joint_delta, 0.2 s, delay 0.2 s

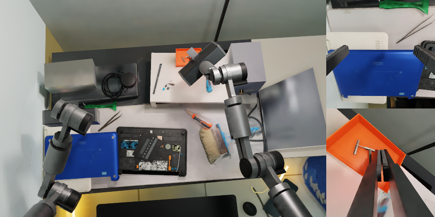R joints 153 -107 -77 -34 -18 60 -33, 680 -135 96, 58 10 -81, 55 -78 30, 3. L joints -118 -100 119 -102 0 127 -30, 444 280 127, 11 5 -99, 0 -100 -5, 92. Camera 159 8 1310, 26 -1 -97, -7 -100 0

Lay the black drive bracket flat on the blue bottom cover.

R500500500500500500500515 L509502502490504495497500
